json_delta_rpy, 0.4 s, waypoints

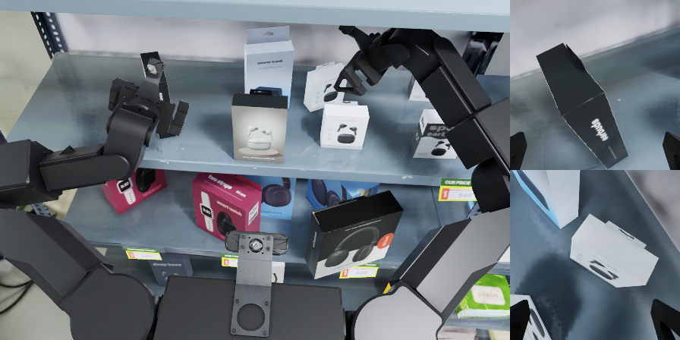R 556 -171 523, 41 48 -78, 86 -50 15, 92. L 428 229 539, 94 1 -35, -10 -95 -29, 99. Camera -257 -20 1124, 65 4 -76, 7 -100 0

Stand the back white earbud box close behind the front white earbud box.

{"right": {"position": {"x": 56.0, "y": 11.3, "z": -18.7}, "rotation": {"roll": -0.7, "pitch": 10.4, "yaw": 11.1}, "grip": 0.98}}
